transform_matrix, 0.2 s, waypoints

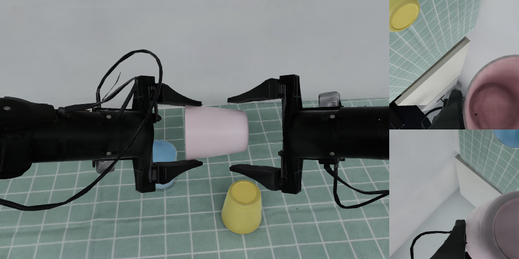R 322 -48 243, 39 82 -41, -72 0 -69, 84. L 329 21 242, 38 -82 -42, 73 -2 68, 75. Camera 29 6 575, 68 2 -74, -1 -100 -3
right matrix: 0.568 -0.725 0.389 0.322 -0.567 -0.002 0.824 -0.048 -0.596 -0.689 -0.412 0.243; gripper: 0.084
left matrix: 0.571 0.729 0.379 0.329 0.569 -0.018 -0.822 0.021 -0.592 0.685 -0.425 0.242; gripper: 0.075

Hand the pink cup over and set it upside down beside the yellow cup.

right matrix: 0.569 -0.719 0.399 0.330 -0.571 0.003 0.821 -0.039 -0.591 -0.695 -0.409 0.238; gripper: 0.077
left gripper: 0.068
